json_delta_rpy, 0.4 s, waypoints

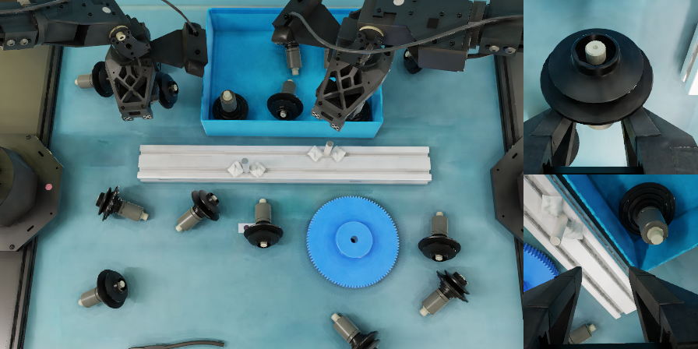R 113 -109 153, -1 -1 -100, 83 -56 0, 34. L 164 223 67, -2 3 -100, -99 -11 2, 24. Camera -184 3 801, 27 3 -96, 1 -100 -2

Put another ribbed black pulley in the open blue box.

{"right": {"position": {"x": -92.2, "y": 78.7, "z": -24.2}, "rotation": {"roll": 0.6, "pitch": -0.2, "yaw": -32.3}, "grip": 0.55}, "left": {"position": {"x": 60.0, "y": -96.9, "z": 52.7}, "rotation": {"roll": -1.5, "pitch": -1.4, "yaw": 30.7}, "grip": 0.00}}
